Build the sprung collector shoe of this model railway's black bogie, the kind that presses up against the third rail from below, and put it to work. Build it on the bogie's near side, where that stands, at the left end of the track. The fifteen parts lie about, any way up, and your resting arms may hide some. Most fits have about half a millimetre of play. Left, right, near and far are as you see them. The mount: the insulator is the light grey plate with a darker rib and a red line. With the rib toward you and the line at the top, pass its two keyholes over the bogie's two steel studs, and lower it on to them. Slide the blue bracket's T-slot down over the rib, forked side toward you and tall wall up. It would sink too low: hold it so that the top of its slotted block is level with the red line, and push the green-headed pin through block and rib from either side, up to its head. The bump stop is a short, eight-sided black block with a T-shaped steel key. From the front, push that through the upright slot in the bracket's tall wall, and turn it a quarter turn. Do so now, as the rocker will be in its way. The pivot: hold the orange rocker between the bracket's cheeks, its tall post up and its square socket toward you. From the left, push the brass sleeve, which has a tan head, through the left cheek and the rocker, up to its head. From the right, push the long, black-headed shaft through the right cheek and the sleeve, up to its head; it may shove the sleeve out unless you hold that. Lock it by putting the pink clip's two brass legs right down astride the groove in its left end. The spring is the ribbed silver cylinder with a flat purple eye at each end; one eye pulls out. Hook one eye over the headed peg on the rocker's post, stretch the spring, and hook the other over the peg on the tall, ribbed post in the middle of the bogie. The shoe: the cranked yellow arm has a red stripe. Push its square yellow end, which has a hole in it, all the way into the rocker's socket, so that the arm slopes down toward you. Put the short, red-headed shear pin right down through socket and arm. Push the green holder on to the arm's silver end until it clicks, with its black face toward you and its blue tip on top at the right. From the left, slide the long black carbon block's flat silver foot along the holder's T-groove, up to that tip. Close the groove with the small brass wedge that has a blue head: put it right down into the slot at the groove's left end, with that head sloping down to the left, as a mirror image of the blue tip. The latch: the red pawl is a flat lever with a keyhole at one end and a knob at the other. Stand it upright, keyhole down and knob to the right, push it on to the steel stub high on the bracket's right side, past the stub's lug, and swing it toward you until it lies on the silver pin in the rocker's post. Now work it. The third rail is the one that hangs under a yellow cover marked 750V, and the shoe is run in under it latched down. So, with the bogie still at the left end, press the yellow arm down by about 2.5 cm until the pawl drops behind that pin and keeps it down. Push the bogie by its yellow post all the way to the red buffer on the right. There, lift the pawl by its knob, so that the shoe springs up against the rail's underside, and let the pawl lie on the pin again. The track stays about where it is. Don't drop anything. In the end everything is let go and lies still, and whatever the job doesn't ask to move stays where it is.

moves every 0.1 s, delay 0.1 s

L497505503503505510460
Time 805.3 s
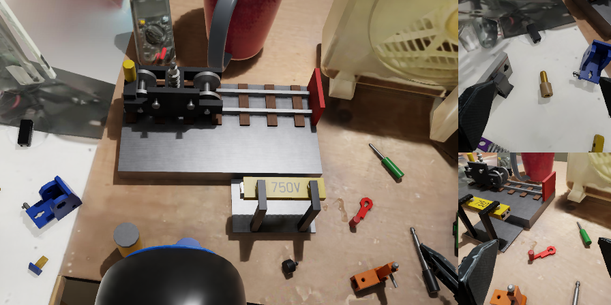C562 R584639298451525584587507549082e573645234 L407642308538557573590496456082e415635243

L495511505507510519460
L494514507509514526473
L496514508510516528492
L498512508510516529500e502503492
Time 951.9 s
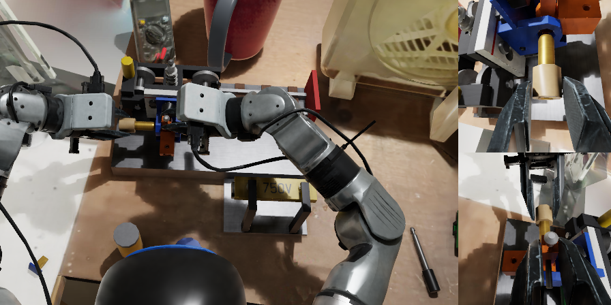C562 R486646340414548517501469595012e555630297 L472656344576560525501537407022e429638287

L503501500
L504500500
L505500500
L506500499
L506499500
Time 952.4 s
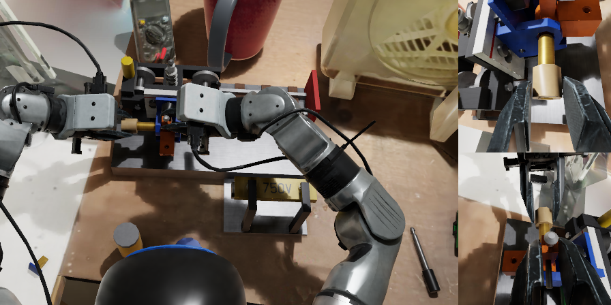C562 R486646340414548517501468595012e555630297 L473656344576560525501537407022e429638287

L504499500
L503500500
L502500499
hold
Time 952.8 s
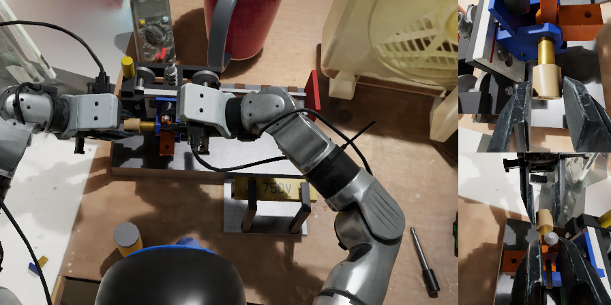C562 R486646340414548516501468595012e555630297 L474656344576560525501537407022e430638287

hold
hold
hold
L502500500
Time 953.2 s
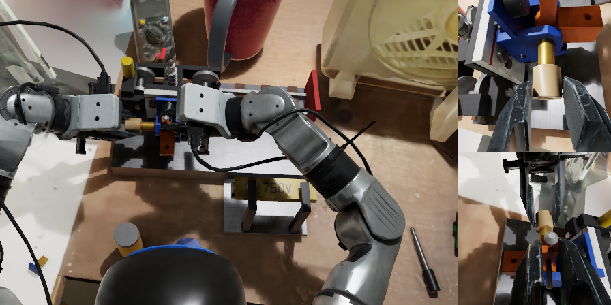C562 R486646340414548516501468595012e555630297 L474656344576560525501538407022e430638287

L504500500
L506500500
L508500500
L506500500
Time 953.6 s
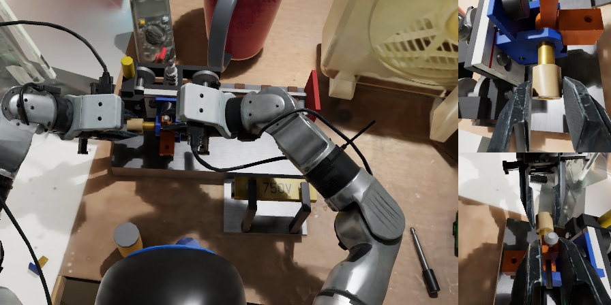C562 R486646340414548517501468595012e555630297 L475656344576560525501537407022e430638287

L504500500
L503500500
L503500500
L503500500
L503500500
L503500500
hold
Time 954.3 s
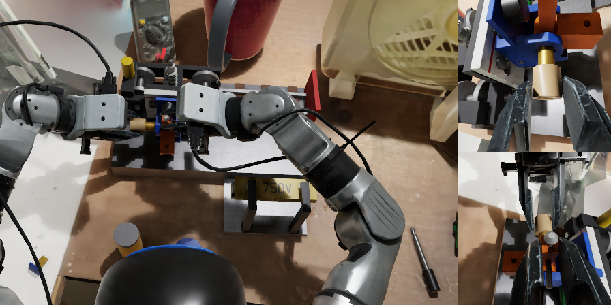C562 R486646340414548517501468595012e555630297 L476656344576560525501537407022e430638287

hold
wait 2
L502500500
L504500500
L506500499
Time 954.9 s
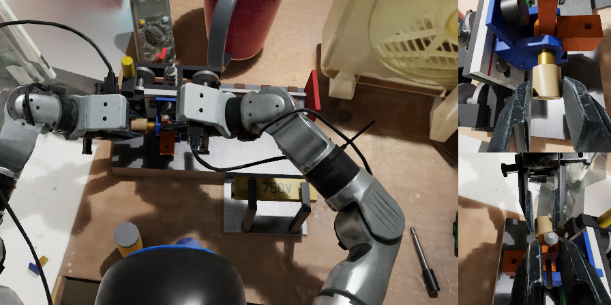C562 R486646340414548517501468595012e555630297 L477656344576560525501537407022e430638287

L507500500
L507500500
L507500500
L507500499
